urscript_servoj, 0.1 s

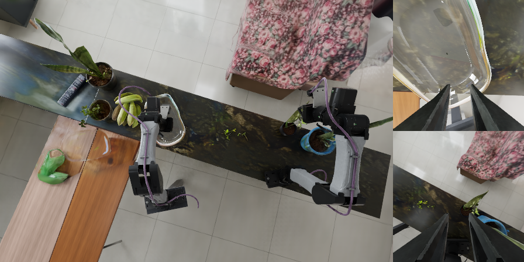R joints -13 76 90 -79 -7 -11, 277 -353 304, 44 3 -90, -1 -100 -4, 34. L joints -7 108 80 -60 12 6, 350 229 99, 1 -21 -98, -23 -95 20, 33. Camera 145 124 1134, 15 -3 -99, -19 -98 0
servoj([-0.2273, 1.3215, 1.5657, -1.3785, -0.1263, -0.1873]) # right
rq_move(158) # right
servoj([-0.1261, 1.8936, 1.4017, -1.0398, 0.2083, 0.1002]) # left
rq_move(160) # left

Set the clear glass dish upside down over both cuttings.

rq_move(157) # right
servoj([0.0004, 1.9078, 1.4485, -1.0833, 0.2650, 0.0702]) # left
rq_move(163) # left
